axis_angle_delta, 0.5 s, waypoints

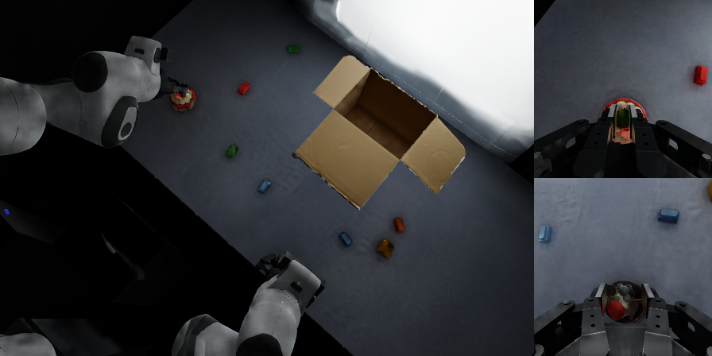R 531 -43 64, 49 19 -85, 7 -98 -17, 38. L 680 454 68, 49 9 -87, 37 -92 12, 13. Camera 420 -74 998, 23 21 -95, 66 -75 0

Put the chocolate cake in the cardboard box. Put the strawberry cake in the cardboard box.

right position: 3.5 -1.4 17.3; rotation: -0.63 -0.24 0.74 8.2; gripper: 0.0
left position: 3.6 -12.0 11.6; rotation: 0.32 -0.07 -0.94 9.2; gripper: 0.0
